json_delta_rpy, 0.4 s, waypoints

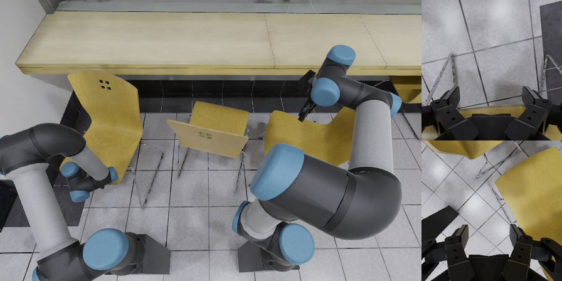R 478 -427 261, 0 0 -100, 70 -72 0, 56. L 393 644 -314, 5 -1 -100, 23 97 0, 85. Camera -81 -11 988, 51 -3 -86, -2 -100 2

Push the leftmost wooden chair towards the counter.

{"right": {"position": {"x": 0.0, "y": -0.2, "z": 0.0}, "rotation": {"roll": 0.0, "pitch": 0.1, "yaw": 0.0}}, "left": {"position": {"x": 22.5, "y": -32.6, "z": -0.4}, "rotation": {"roll": 0.0, "pitch": 0.1, "yaw": 2.9}}}
